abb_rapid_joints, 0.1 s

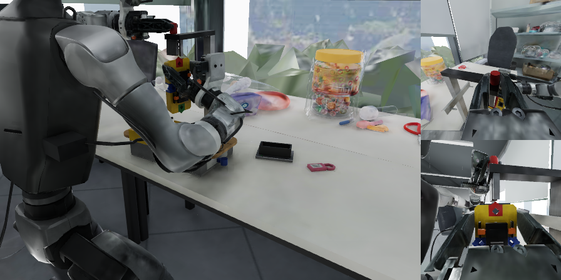R joints -27 -37 18 5 67 -9 73, 253 -57 218, 3 88 47, 100 -3 0, 64. L joints -61 62 -31 -40 -91 23 7, 250 -45 304, 37 -93 1, -93 -37 1, 17. Camera -289 -607 359, 71 59 -38, 64 -77 0
T_ROB_R: MoveAbsJ [-27.1,-37.4,17.9,4.7,67.2,-9.4,73.3], vmax, fine, tool0;
T_ROB_R: g_MoveTo 64.1;
T_ROB_L: MoveAbsJ [-61.2,62.0,-30.5,-39.8,-90.8,22.5,6.9], vmax, fine, tool0;
T_ROB_L: g_MoveTo 17.0;

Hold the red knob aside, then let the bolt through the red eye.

T_ROB_R: g_MoveTo 23.2;
T_ROB_L: MoveAbsJ [-60.9,62.1,-30.3,-39.6,-91.0,22.3,6.7], vmax, fine, tool0;
T_ROB_L: g_MoveTo 11.9;
